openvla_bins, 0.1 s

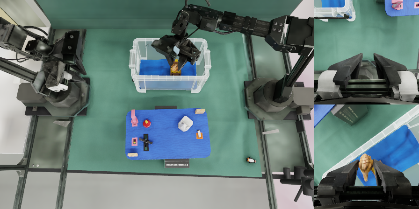R 70 -146 758, -10 64 76, -79 -51 33, 28. L -237 -92 620, 43 28 86, -1 95 -31, 21. Camera 873, -1 -30 -95

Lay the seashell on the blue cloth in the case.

120 126 133 131 126 125 72 128 128 128 128 128 128 74
